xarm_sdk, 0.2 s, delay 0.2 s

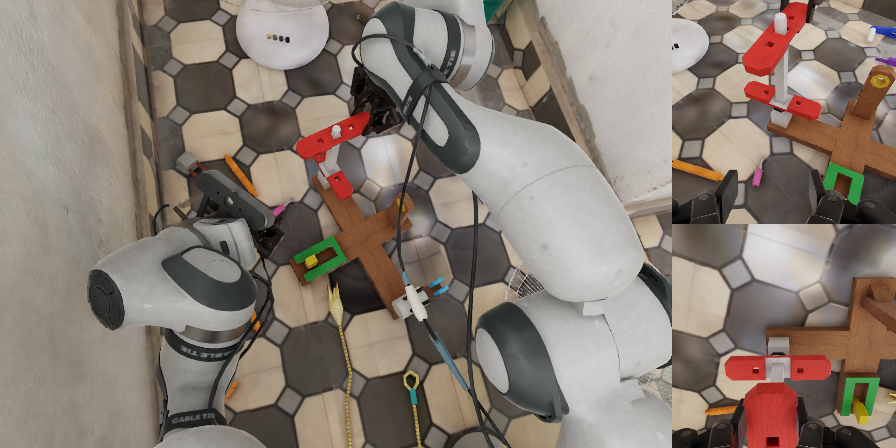R 722 -89 258, -8 27 -96, -95 -30 -1, 41. L 563 133 271, 45 -51 -73, -75 -66 0, 60. Camera 308 115 1003, 27 -14 -95, -21 -97 8
right.set_servo_cartesian([721.8, -89.0, 257.7, -179.4, 16.3, -72.5])
right.set_gripper_position(387)
left.set_servo_cartesian([562.9, 133.0, 270.7, 180.0, -42.8, -48.9])
left.set_gripper_position(568)

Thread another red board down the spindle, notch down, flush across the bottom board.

right.set_servo_cartesian([723.0, -88.6, 247.3, -179.3, 16.2, -72.3])
right.set_gripper_position(8)
left.set_servo_cartesian([562.8, 133.0, 270.7, 179.9, -42.8, -48.9])
left.set_gripper_position(574)
